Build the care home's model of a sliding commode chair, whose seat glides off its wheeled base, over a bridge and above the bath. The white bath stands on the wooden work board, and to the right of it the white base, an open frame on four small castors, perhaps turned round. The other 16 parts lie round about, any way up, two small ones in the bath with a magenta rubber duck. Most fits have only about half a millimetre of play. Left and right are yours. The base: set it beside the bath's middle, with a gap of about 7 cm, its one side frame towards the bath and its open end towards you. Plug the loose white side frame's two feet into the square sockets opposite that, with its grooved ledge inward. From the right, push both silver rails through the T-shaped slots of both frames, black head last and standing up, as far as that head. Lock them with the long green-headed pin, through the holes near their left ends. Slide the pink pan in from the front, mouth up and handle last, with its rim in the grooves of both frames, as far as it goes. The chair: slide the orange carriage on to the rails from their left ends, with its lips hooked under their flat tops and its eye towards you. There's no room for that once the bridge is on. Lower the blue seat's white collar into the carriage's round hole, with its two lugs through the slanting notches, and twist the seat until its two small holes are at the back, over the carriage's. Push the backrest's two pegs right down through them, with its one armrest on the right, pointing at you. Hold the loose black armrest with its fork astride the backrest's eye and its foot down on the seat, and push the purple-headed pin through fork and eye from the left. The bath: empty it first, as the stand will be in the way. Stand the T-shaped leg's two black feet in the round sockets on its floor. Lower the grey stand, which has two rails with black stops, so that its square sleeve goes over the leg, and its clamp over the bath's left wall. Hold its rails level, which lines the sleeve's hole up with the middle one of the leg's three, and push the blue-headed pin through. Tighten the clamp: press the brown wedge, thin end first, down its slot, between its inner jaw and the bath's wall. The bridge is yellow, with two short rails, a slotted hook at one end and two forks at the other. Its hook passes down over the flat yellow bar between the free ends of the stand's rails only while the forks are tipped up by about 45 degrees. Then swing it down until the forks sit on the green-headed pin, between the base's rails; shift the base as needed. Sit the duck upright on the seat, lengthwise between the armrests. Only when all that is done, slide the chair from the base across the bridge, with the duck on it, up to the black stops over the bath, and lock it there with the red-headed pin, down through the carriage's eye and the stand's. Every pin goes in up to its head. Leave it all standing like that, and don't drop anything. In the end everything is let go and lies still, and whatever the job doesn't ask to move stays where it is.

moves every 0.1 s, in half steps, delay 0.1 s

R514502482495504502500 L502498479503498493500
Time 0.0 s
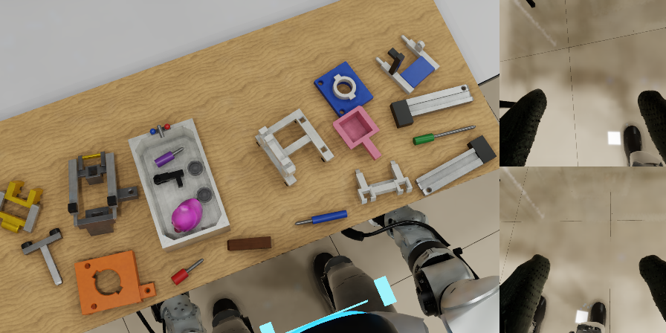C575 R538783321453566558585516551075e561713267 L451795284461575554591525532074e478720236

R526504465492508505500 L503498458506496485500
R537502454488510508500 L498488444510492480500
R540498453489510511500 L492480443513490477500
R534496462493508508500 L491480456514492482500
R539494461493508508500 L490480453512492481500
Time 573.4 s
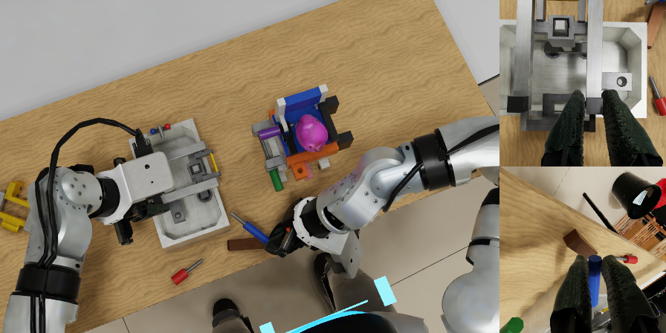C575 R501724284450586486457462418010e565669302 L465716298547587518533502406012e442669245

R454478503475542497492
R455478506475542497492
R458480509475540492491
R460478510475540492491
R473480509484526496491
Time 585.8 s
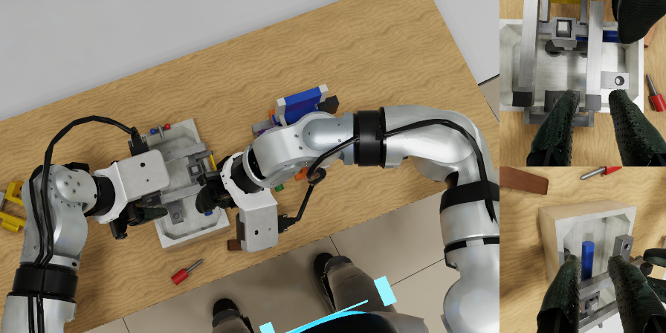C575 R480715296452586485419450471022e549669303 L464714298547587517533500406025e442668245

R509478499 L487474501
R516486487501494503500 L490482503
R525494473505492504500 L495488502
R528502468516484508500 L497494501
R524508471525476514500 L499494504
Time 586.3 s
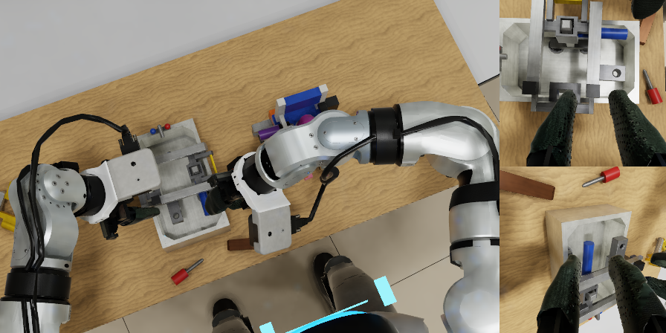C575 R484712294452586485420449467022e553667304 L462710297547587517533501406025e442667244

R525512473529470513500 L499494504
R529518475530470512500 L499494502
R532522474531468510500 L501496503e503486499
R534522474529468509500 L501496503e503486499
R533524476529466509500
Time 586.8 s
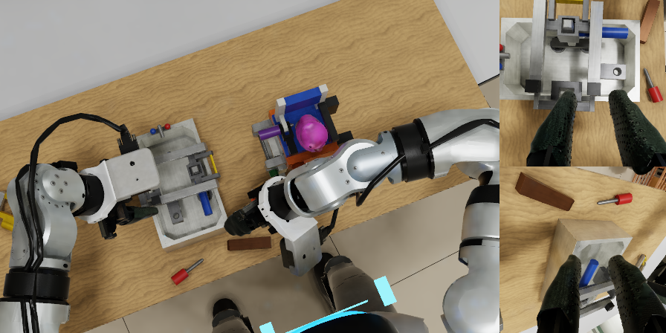C575 R490714289446584492435452441022e560668303 L461710297546587518532502405025e442666244

R535524477528464506500
R536526480528464506500
R535526481526464504500
R534528483526462504500
R533526487527462502500
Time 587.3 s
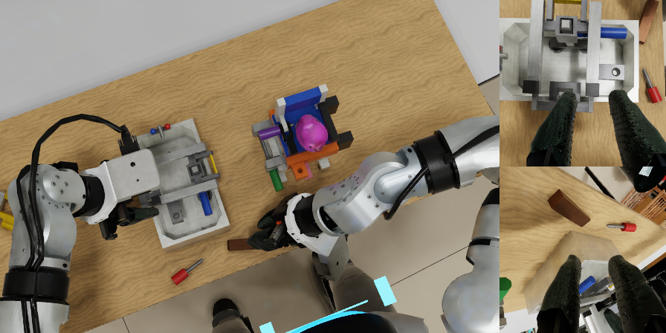C575 R497717286442582496455464418022e566668302 L462710297547587517533502405025e442665244

R533526492527462502500
R531524493526462499500
R529524496526462499500
R527524498527464498500
R520520497516476498500
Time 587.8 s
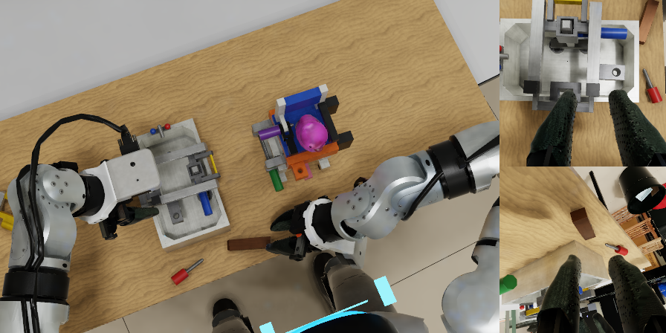C575 R502721285441581497480482404022e570667301 L462710297547587518533502405025e442665244

R518520498515476495500
R519520501517476496500
R518518503517478496500 Le502488501
R514518503514484497500 Le502488501
R512522502510486495500
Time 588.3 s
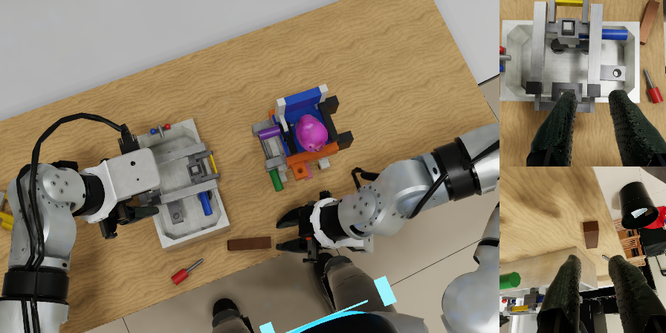C575 R505723286442581498497495400022e571667300 L462709297546587518532503405025e442665244

R511522504510486495500 L499506497
R510520502506488496500
R510516502503494497500
R507514498
R508512497
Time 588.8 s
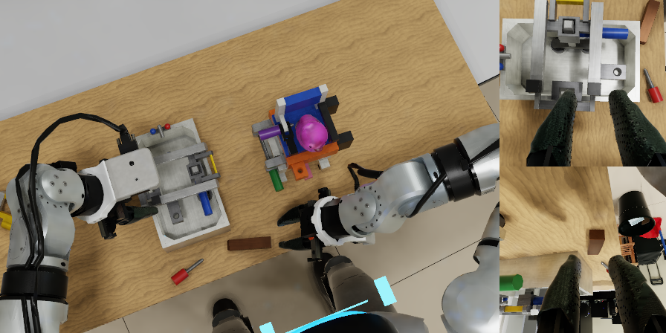C575 R505724287443582499505502400022e571667300 L461710297546587518533502406025e442664244

R508512497
R508510497
R506510496
R506510496
R506510496
R506510496
R506510496
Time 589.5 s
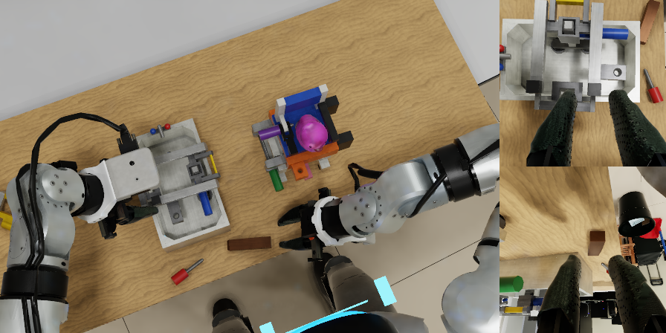C575 R506725287443582499505502400022e571667300 L461710297546587518533502406025e443664244

R505508498
R505506498
R504506500
R505506498
R504506500
R504506500
R504506500
R504506500
R504506500
R503504499
R503504499
R503504499
R503504499
R497516497498500499516
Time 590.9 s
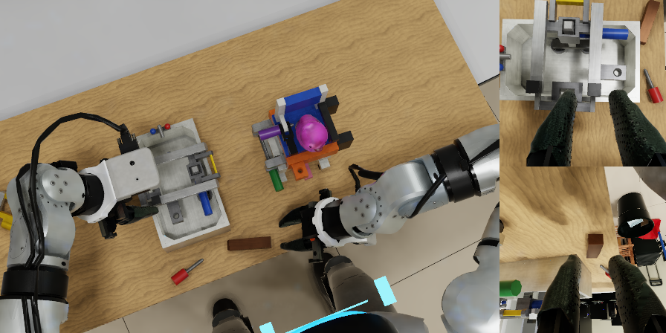C575 R506725287443582498505502400022e571668300 L461710297546587518533502406025e443664244

R489526496498498499516
R490524498500498500509
R491520501
R493518502
R492518499
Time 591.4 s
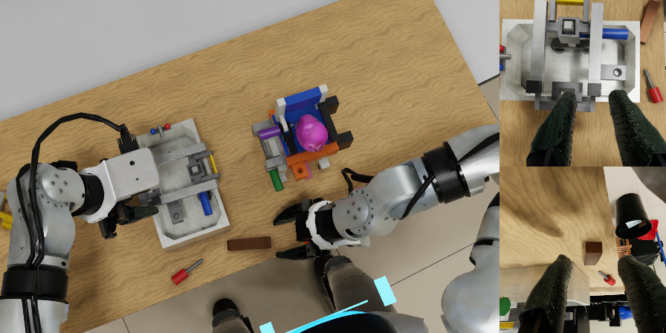C575 R504729286443582496507501400038e569671301 L461710297546587518533502406025e443664244

R491518501
R494514500
R496512500
R497512501
R496512500
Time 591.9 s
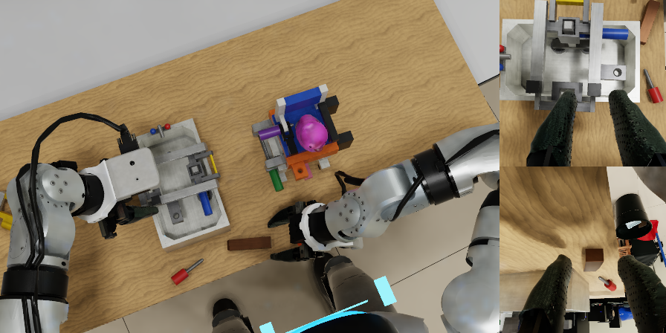C575 R502732286443582496507500400038e567673301 L461710297546587518533502406025e443664244

R494512500
R496508499
R500506500
R503504499
R501504498e495494502
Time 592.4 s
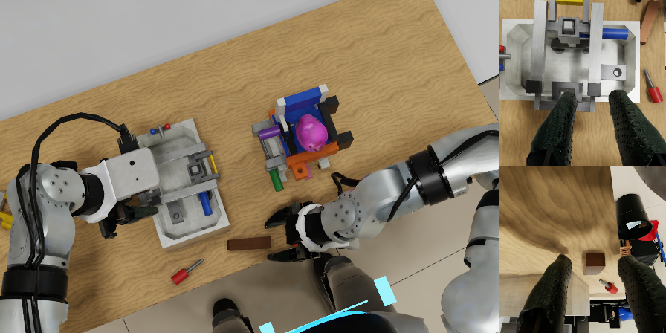C575 R501733286443582496507501400038e566674301 L461710297546587518533502406025e443664244

R501504498e495494502
hold
hold
R501502498
R501502496
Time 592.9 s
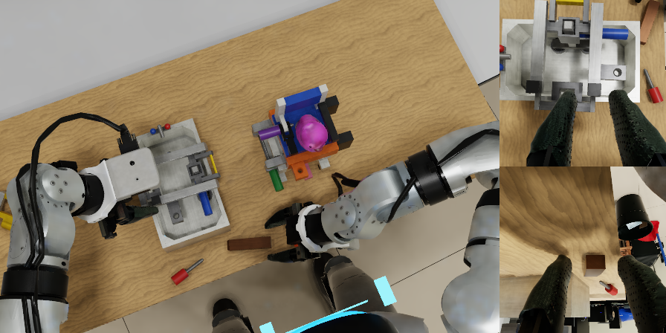C575 R501733286443582497507501400038e566673302 L461710297546587518533502406025e443664244

R501500498
R500498500
hold
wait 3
R500500500500500500463
R500500500500500500463
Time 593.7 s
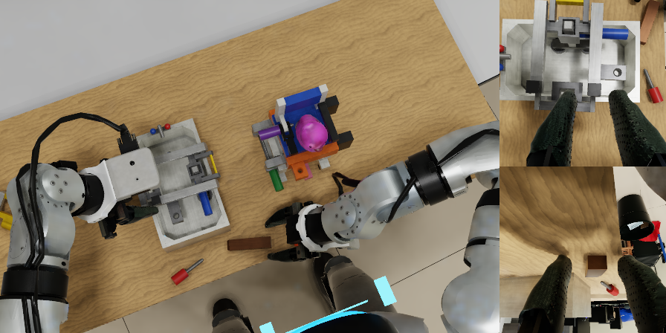C575 R501733286443582498507502400031e566673302 L461710297546587518533502406025e443664244

R500500500500500500477
R500500500500500500486
R500500500500500500486
R500500500500500500486
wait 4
L496484499
L491466496
L492448499
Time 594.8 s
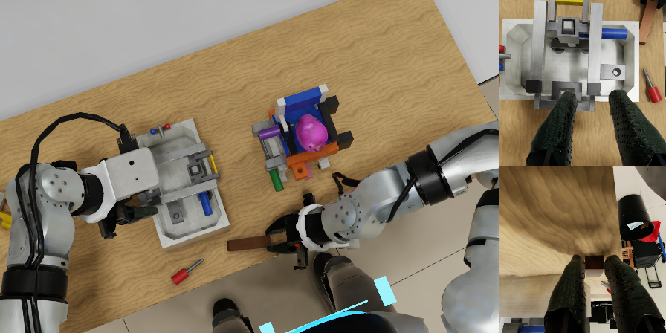C575 R501733286443582498507502400015e566673302 L461708297547587518533502405025e443663244

L494440500
L496458500
L498480499
L500494500
L501496503
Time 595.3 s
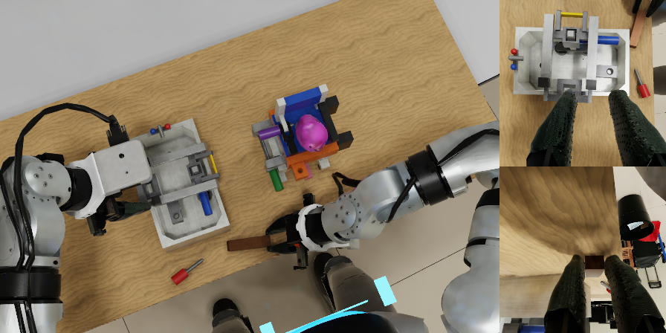C575 R501733286443582498507502400015e566673302 L460701297547587518533502406025e443660244

L499496502
L499496502
L501494503
L501494503
L501496503
L501496503
L499496502
L501494503
L501494503
L501496503e501500498
L508496507505500498500e498502499
L515496512509498493500e498506499
L525500518511498489500e497512501
L534496524512498485500e497516503
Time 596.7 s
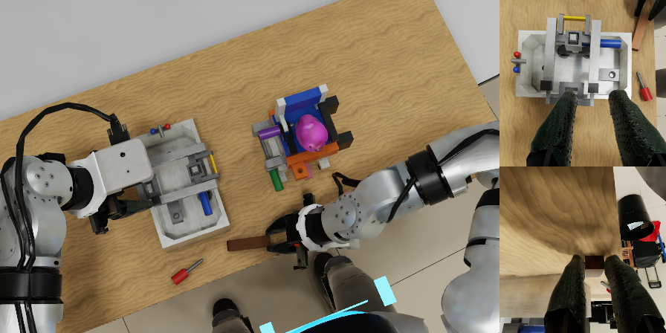C575 R501733286443582498507502400015e566673302 L461701298548585520534503406025e443661244

L540494530515496482500e497520503
L545490535519494479500e497522503
L548486536522492476500e496526500
L550480537524490473500e496528499
L549474539524486471500e497532497
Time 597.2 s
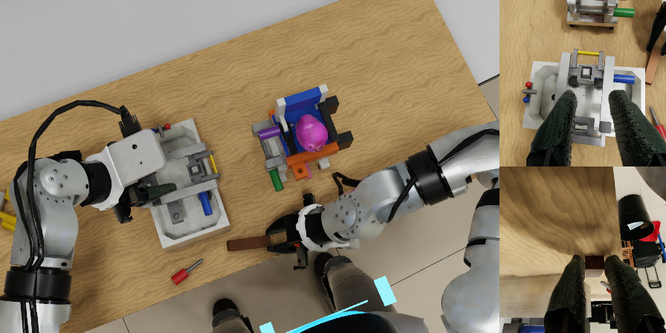C575 R501733286443582498507502400015e566673302 L469702304558575532540508409025e442667244

L546468537525484469500e497534497
L539464537525480469500e497538492
L531458536526476467500e497538490
L522454532525472469500e499540487
L510450530525468469500e498540482
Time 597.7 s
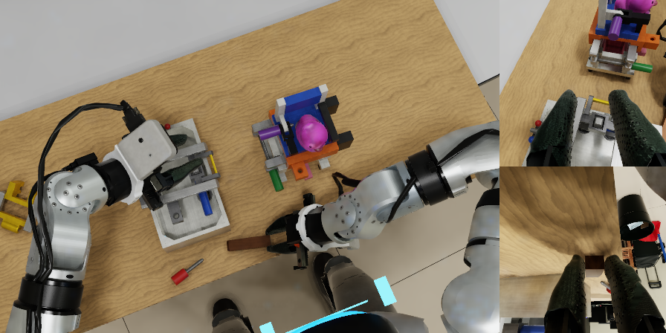C575 R501733286443582498507502400015e566673302 L476698312566554552557509418025e441676243

L499450525522466470500e500540478
L484450519520464471500e501538477
L472454513519460473500e503538471
L459460506516456476500e502538467
L451462500514456480500e503534465
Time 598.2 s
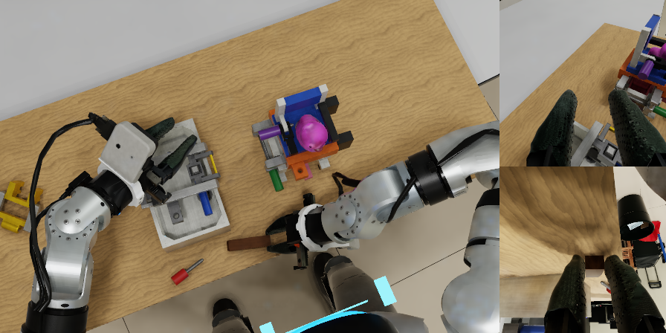C575 R501733286443582498507502400015e566673302 L472693317556534576580502440025e442685237

L441462492514454482500e506530464
L434474483510454485500e507530460
L428478474506454490500e508526458
L424484468504454495500e508522458
L425486462503454497500e510518457
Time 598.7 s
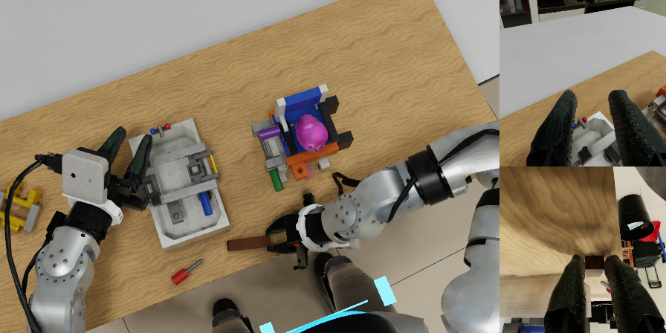C575 R501733286443582498507502400015e566673302 L457691314527525593596492474025e443693228

L426492454500454500500e511516455
L432494450499456504500e510512457
L435492447500460506500e510508457
L439494446499462508500e512506459
L446496447496466509500e510502463
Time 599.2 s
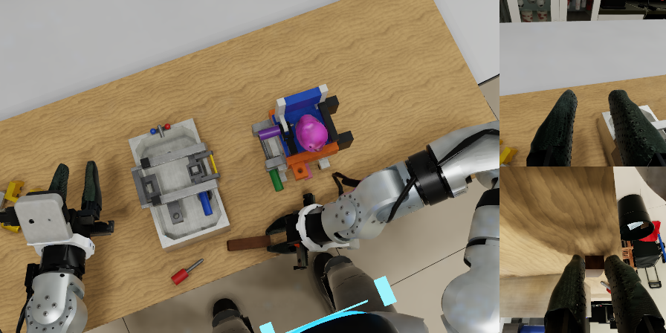C575 R501733286443582498507502400015e566673302 L439693303493528596599491510025e446696218

L453494450494470510500e510500469
L461496452494474510500e509498471
L469498458495478509500e508498475
L477500465495482509500e507498477
L484496475497488507500e504498484
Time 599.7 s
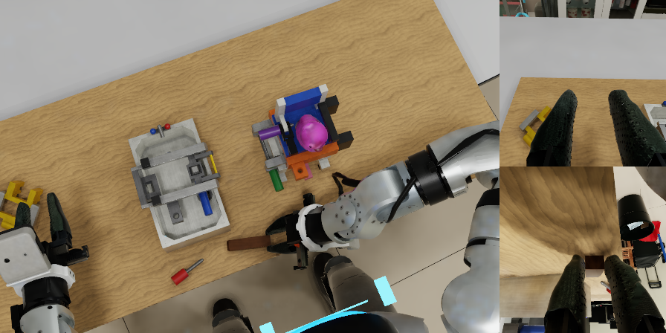C575 R501733286443582498507502400015e566673302 L428693293470531590594496533025e448697212

L493498484497494507500e504498491
L501498492e502498494
L505500498
L505502498
L506504500
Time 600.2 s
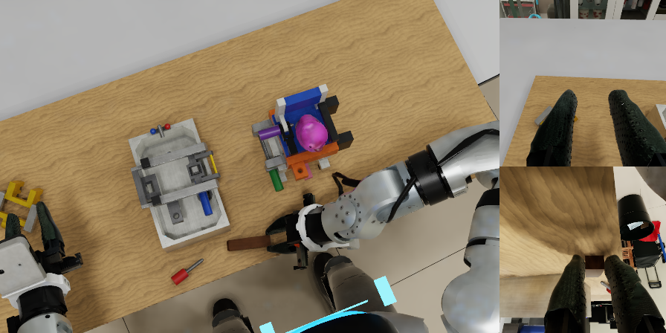C575 R501733286443582498507502400015e565673302 L426692290465531588593499537025e449697210

L506502500
L506502500
L506502500
L506502500
L506502500
L506502500
L506502500
L506504500
L506502500
L506502500
L504502500
L504502500
R496478499 L504502500
R493456495 L504502500
R490434492492506499490 L504502500
R492426493484514496490
R495434496474524494490
R496446494468528494490
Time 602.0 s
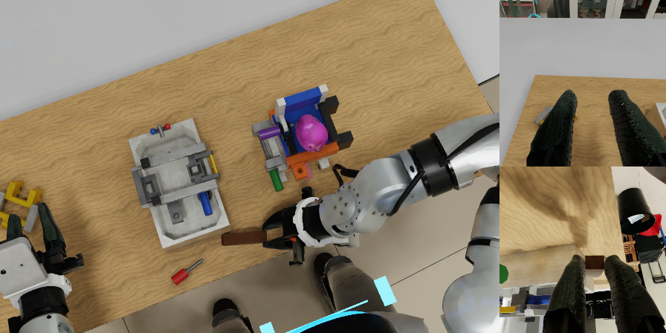C575 R500722286444583497501497400015e565666302 L426693290465531588593499537025e449697210

R494452498464532493490
R492452503466534493490
R492450505466534493490
R492452505464534493490
R491450507464536493490
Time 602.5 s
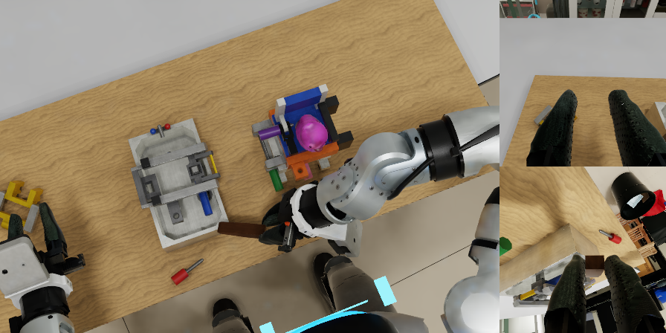C575 R499712286447584490478474406015e565659302 L427693290465531588593500537025e449697210

R491452507464536493490
R488452508466536493490
R486454509466534493490
R486456509464536493490
R485456511464536493490
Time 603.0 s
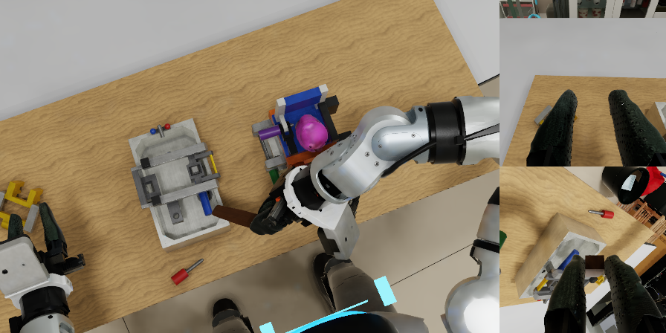C575 R497702288448584483454455423015e564654301 L427693290465531588593500537025e449697210

R483458511464536494490
R480460514465536495490
R478462513465536495490
R476462512465536495490
R475464514465536495490
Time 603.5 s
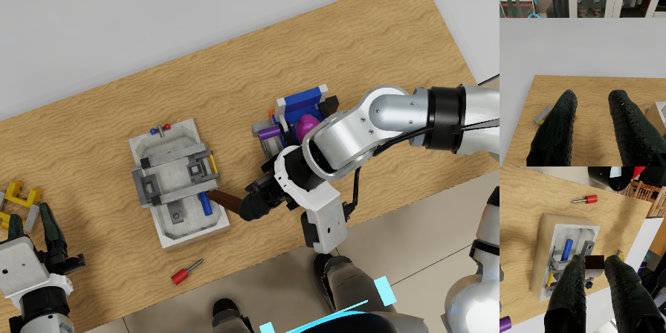C575 R494694290447581476435443451015e563651300 L427693290465531588593500537025e449697210

R475466514465536495490
R473470515466534493490
R471472514466536493490
R470474516465536495490
R469476518465536495490
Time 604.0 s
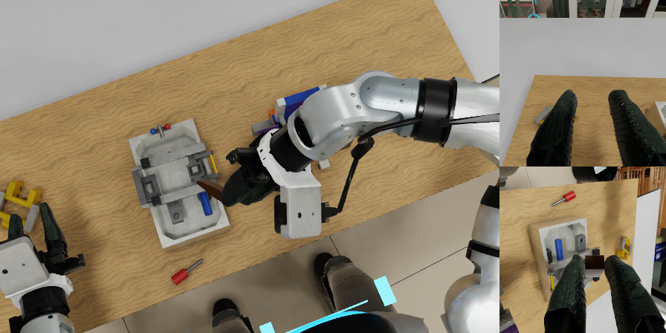C575 R489689292445578470422439484015e559650301 L427693290465531588593500537025e449697210

R467480517465536495490
R467482517465536495490
R467484517467536496490
R467486517468536494490
R467488519468536494490
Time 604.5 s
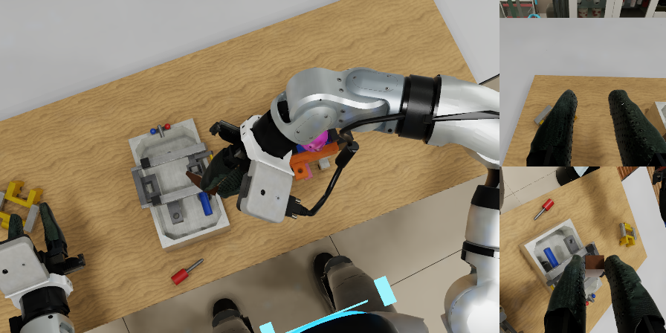C575 R482687294441573465420444520015e556651301 L427693290465531588593500537025e449697210

R465490519467536496490
R465494519467536496490
R465496519467536496490
R465500519467536496490
R464500520467538496490
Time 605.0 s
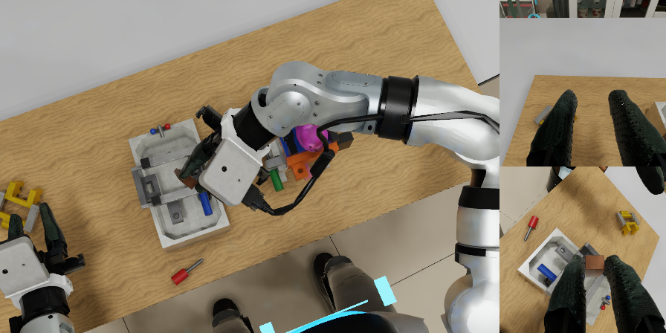C575 R476688296436568464425457551015e551652301 L427693290465531588593500537025e449697210

R465502519467538496490
R467504519467538496490
R469506520467538498490
R469508518467536498490
R470510516467536496490
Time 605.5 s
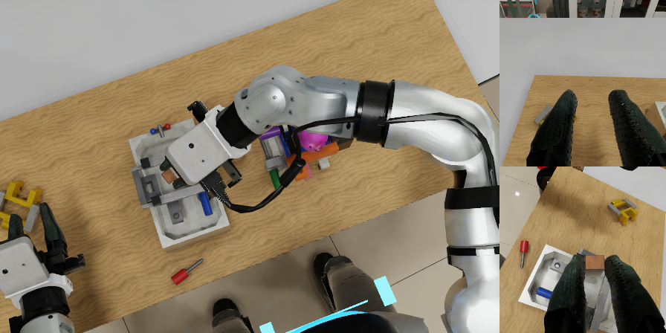C575 R469691299431563466441477577015e545655302 L427693290465531588593500537025e449697210

R470510516467536496490
R472512517467536496490
R475512516471534497490
R480504512481524499490
R486504509491512501490
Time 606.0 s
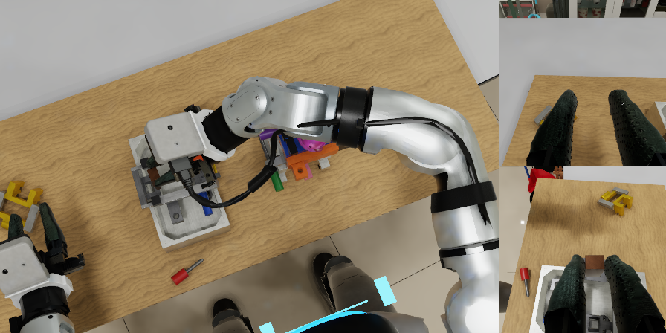C575 R463696300426560469461499592015e541659302 L427693290465531588593500537025e449697210

R488506508497506503490
R488508508
R488506508
R488506508
R490508509
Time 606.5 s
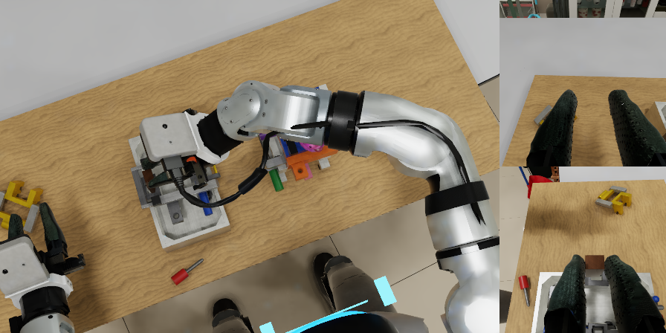C575 R461698301425558469464503593015e539662301 L427693290465531588593500537025e449697210

R491508507
R493502506
R495498507
R498496506
R498494506
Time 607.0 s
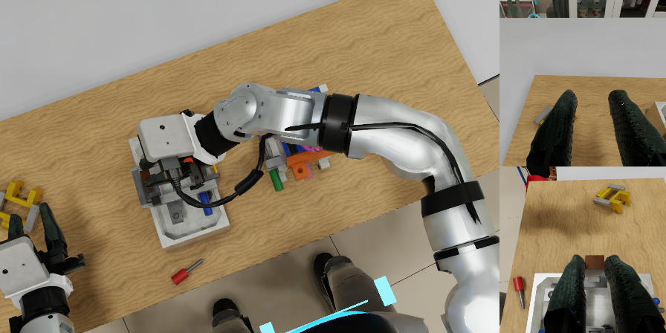C575 R460700301424558470465502594015e538663301 L427693290465531588593500537025e449697210

R498494506
R498494506
R498494506
R498494506
R496494505
R496494505
R498494506
R499494504
R499494504
R496498505501500498490
R495502507
R496506511502502494490
R496504511
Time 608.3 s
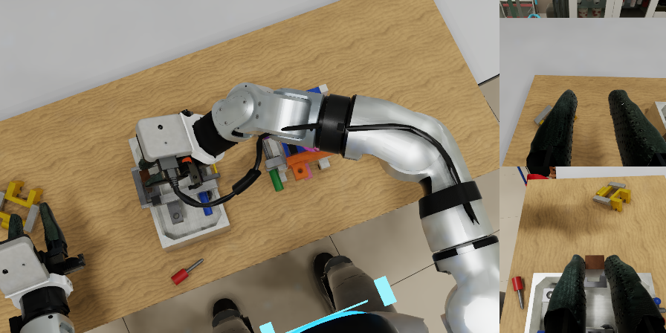C575 R460701302425559470465503594015e537663301 L427693290465531588593500537025e449697210

R496504509
R495500507
R496500505
R497500503
hold
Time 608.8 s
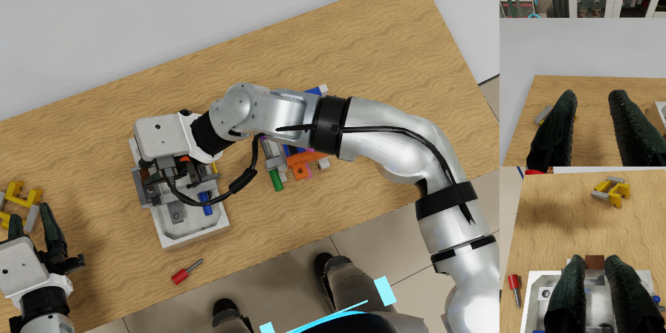C575 R460703302426560471465503594015e536664300 L427693290465531588593500537025e449697210

R499498504
R499496504
R499496504
R499496504
R497496503
R497496503
R499496504
R499496504
R499496504
R499494504
R497494503
R497496503
R497498503501500498490
R497502503
R499504504
R499502504
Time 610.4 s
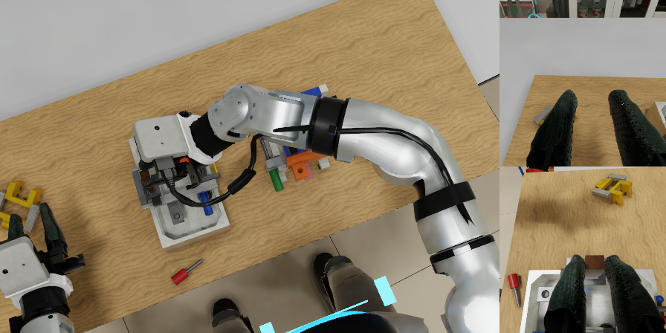C575 R459704302427561470465504594015e535665300 L427693290465531588593500537025e449697210

R497504503503502499490
R497504503
R497502501
R499500504
hold
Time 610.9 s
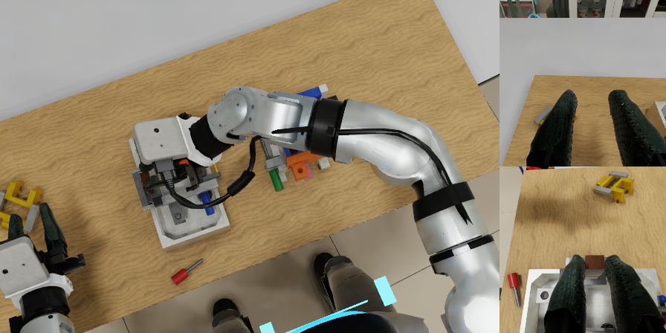C575 R459705302427562470465504594015e535665300 L427693290465531588593500537025e449697210

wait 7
R499502502
R499508502
R502512501
R502516501501500503490
R502514501
R503510503
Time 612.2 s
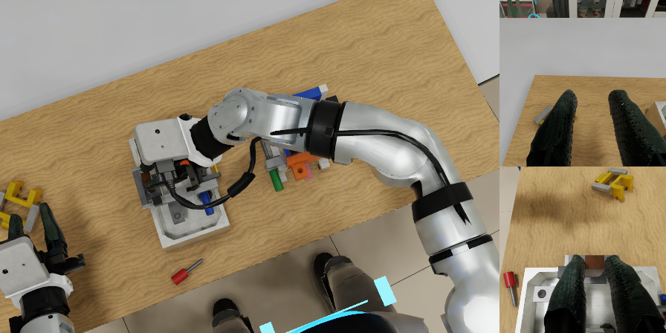C575 R459707302427561471466504594015e535666300 L427693290465531588593500537025e449697210

R504510501
R504512501502500501490
R503510503
R503508503
R506506502
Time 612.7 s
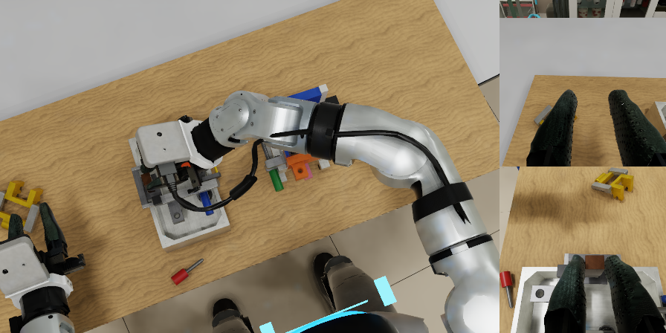C575 R459708302426561471465502594015e535667300 L427693290465531588593500536025e449697210

R504506501
R504506501
R503504503
R504506501
R504506501
R504504501
R504506501
R504506501
R504504501
R504506501
R504506501498500499516
R504504501498500499516
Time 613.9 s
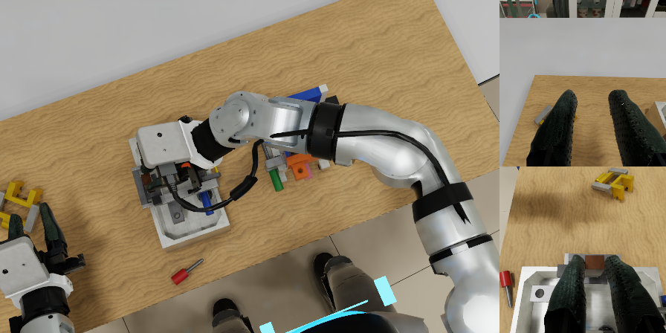C575 R459708302426561471465502594016e535667300 L427693290465531588593500536025e449697210

R504504501498500499512
hold
hold
hold
hold
hold
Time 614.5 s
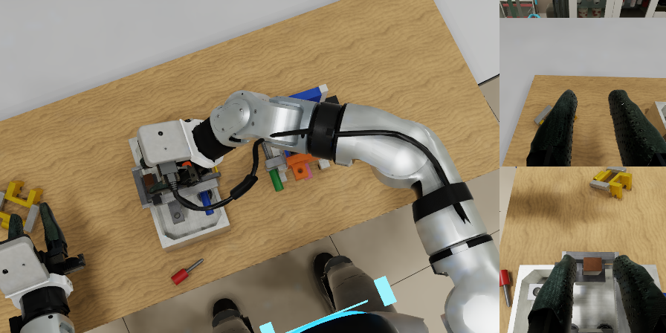C575 R460709303426561472466502594030e536668300 L427693290465531588593500536025e449697210

hold
R506494502
R511488504
R515484506
R513482501
R505484498
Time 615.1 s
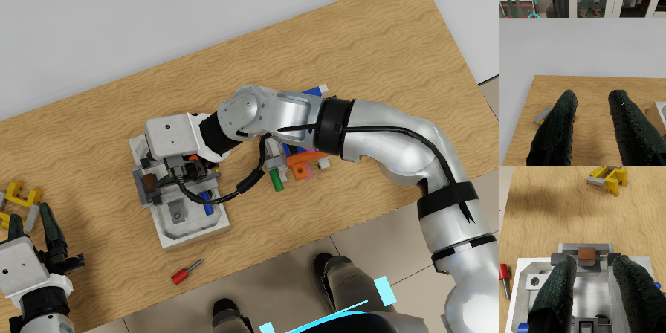C575 R462708305426561473467502594030e538667301 L427693290465531588593500536025e449697210

R500488496
R498490495
R497490497
R497490497
R497492497
R497492497
R497492497
R497492497
R497492497
R496492499
R496492499
R496494499
R497494497
R497494497
R498494495
R497494497
R497494497
R496494499
R497494497
R497494497
R497494497
R497494497
R496494499501500503471
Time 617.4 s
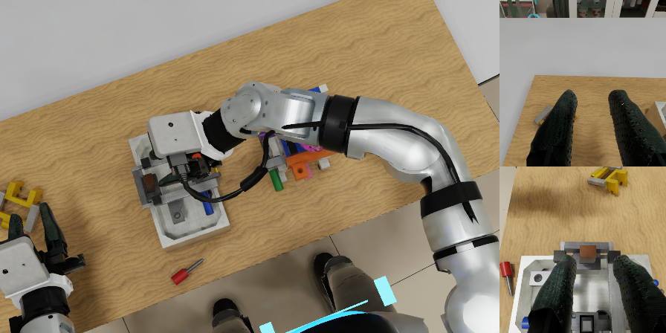C575 R463707305426561472466502594030e539666301 L427693290465531588593500536025e449697210

R497494497501500503471
R497494497502500501485
R498496499
hold
R498496499
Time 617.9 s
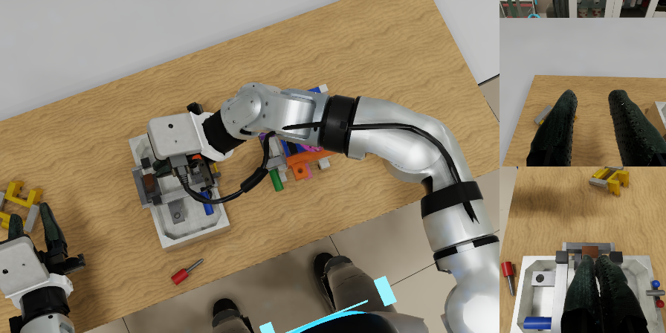C575 R463707304426561472466502594000e539666301 L427693290465531588593500536025e449697210

R489498496
R480498492
R472500494
R471498497
R480502501
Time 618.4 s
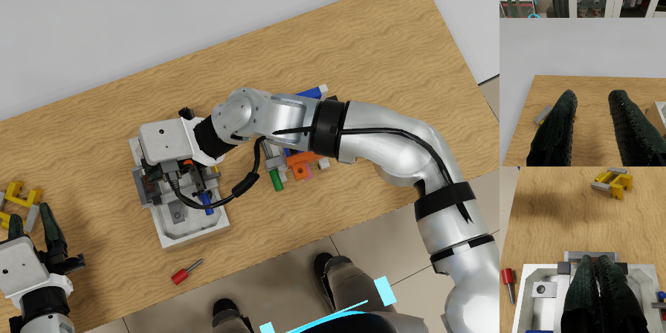C575 R460707303426561471465502594000e536667300 L427693290465531588593500536025e449697210

R492506503
R497508503
R498512499
R500514500
R500514500
